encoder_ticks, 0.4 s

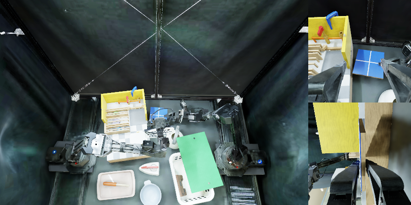R joints -53 34 37 130 78 -76, 253 -59 89, 6 100 -1, 0 -1 -100, 8. L joints -3 31 -27 64 100 -99, 161 1 262, 90 14 -42, 16 -99 0, 59. Camera -218 11 1244, 44 0 -90, 2 -100 0
1445,2435,2473,3529,2930,1185,8,2014,2406,1736,2774,3183,919,59

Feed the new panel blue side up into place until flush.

1475,2434,2467,3567,2917,1181,0,2014,2406,1736,2774,3183,919,60
